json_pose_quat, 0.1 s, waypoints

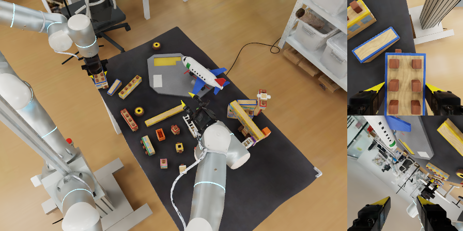R 623 -69 217, 0 100 0, -77 0 -64, 46. L 375 417 59, 1 1 -100, -97 25 0, 63. Camera 181 -611 1260, 28 41 -87, 83 -56 0
{"right": {"position": [0.623, -0.069, 0.217], "rotation": [0.640, -0.642, 0.299, 0.299], "gripper": 0.046}, "left": {"position": [0.375, 0.417, 0.059], "rotation": [0.005, -0.613, 0.790, 0.001], "gripper": 0.063}}

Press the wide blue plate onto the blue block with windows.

{"right": {"position": [0.624, -0.069, 0.217], "rotation": [0.640, -0.641, 0.299, 0.300], "gripper": 0.047}, "left": {"position": [0.375, 0.417, 0.058], "rotation": [0.003, -0.614, 0.789, 0.003], "gripper": 0.023}}
